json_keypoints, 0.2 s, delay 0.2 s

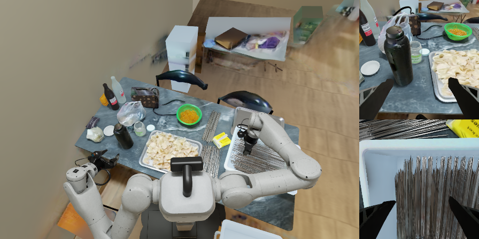R 294 -380 181, -17 5 -98, 90 -40 -18, 82. L 256 404 275, 75 -31 -58, -36 -93 3, 82. Camera -190 25 1287, 55 -1 -84, -3 -100 -1
{"right": {"points": [314.9, -386.7, 299.3, 248.0, -360.3, 190.5, 340.0, -400.7, 172.1]}, "left": {"points": [165.9, 440.8, 345.0, 238.3, 356.2, 276.9, 274.7, 451.6, 273.9]}}

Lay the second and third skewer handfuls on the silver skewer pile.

{"right": {"points": [310.8, -412.8, 306.2, 237.2, -399.7, 199.3, 327.8, -443.2, 180.6]}}
